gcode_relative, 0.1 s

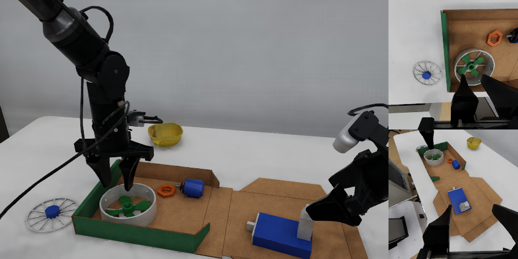R 265 -198 119, 33 62 -71, 88 -47 0, 89. L 284 167 79, 1 0 -100, -2 -100 0, 40. Camera -167 -73 435, 88 18 -45, 20 -98 0

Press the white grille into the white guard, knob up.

T1 G91 G1 X0.0 Y0.0 Z0.0 A0.0 B0.0 C0.0 S89.7
T2 G91 G1 X-3.7 Y21.2 Z1.0 A0.0 B-0.2 C0.0 S40.5
